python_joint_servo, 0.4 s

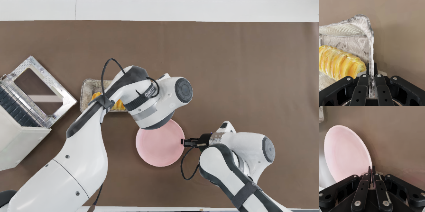R joints 23 2 7 -145 68 149 -27, 401 -99 35, 1 57 -82, -1 -82 -57, 5. L joints -31 39 -15 -84 35 101 -51, 574 105 38, 5 50 -86, -4 -86 -50, 7. Camera 451 -3 874, 11 1 -99, 0 -100 0
right.servo_j([0.397, 0.035, 0.127, -2.523, 1.182, 2.609, -0.477])
right.gripper.move(0.005)
left.servo_j([-0.538, 0.683, -0.261, -1.458, 0.619, 1.771, -0.883])
left.gripper.move(0.007)

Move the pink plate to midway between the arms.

right.servo_j([0.398, 0.023, 0.128, -2.529, 1.184, 2.605, -0.477])
right.gripper.move(0.000)
left.servo_j([-0.546, 0.703, -0.276, -1.410, 0.589, 1.737, -0.874])
left.gripper.move(0.006)
